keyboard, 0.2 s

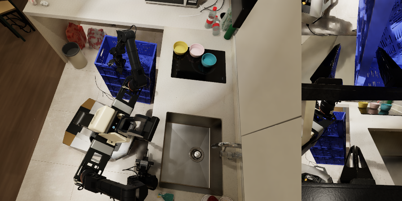R -23 1100 94, 19 4 98, 98 0 -19, 0. L -240 1273 767, 1 100 -4, 20 4 98, 61. Camera 1181, 0 93 36, 100 0 0

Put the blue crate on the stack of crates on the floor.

L> d1 r34
